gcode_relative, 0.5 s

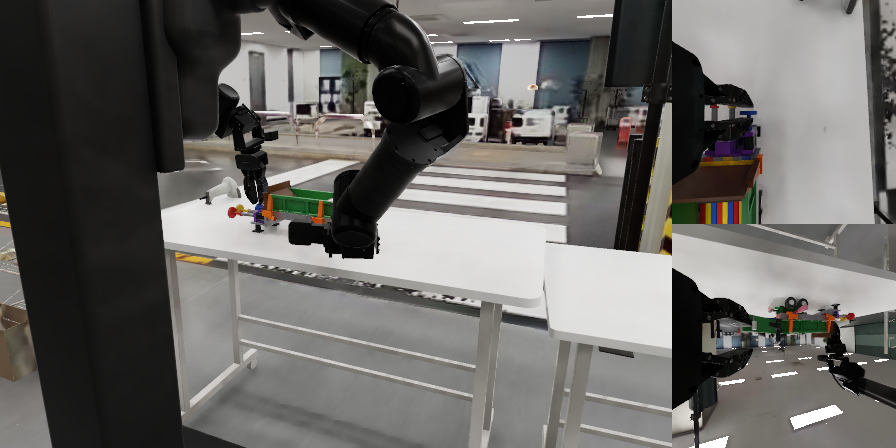R 304 -238 134, 94 35 1, 0 -2 100, 41. L 530 162 78, 18 -2 -98, -9 -100 1, 20. Camera -728 -628 412, 89 37 -27, 39 -92 0

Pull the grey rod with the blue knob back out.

T1 G91 G1 X0.0 Y0.0 Z0.0 A0.0 B0.0 C0.0 S42.2
T2 G91 G1 X3.2 Y39.4 Z-0.8 A0.0 B0.0 C0.0 S19.8
